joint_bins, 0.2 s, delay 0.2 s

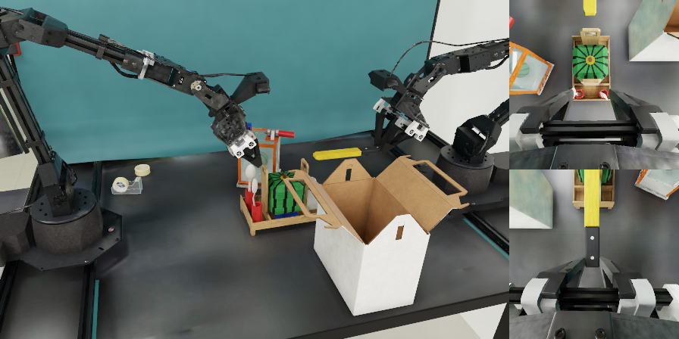R joints -10 -43 59 8 44 -15, 20 -236 162, -1 52 -86, 100 2 -1, 22. L joints 3 -9 35 -4 29 5, 13 69 178, 0 -57 -82, -100 -1 1, 54. Camera -811 277 627, 84 -21 -49, -24 -97 0

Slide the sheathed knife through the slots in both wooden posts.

128 127 129 129 127 127 34 128 128 128 128 128 128 228
